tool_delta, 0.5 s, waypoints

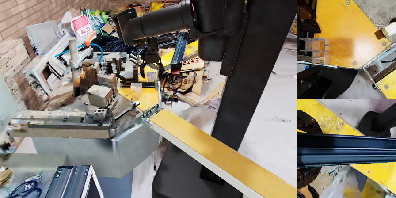R 280 594 1566, -5 94 -32, -97 3 23, 73. L 23 625 1057, 0 100 0, 100 0 9, 84. Camera 643, 0 60 80, 100 -1 0

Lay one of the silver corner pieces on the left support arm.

R500501499499500500522 L500501499500500500461
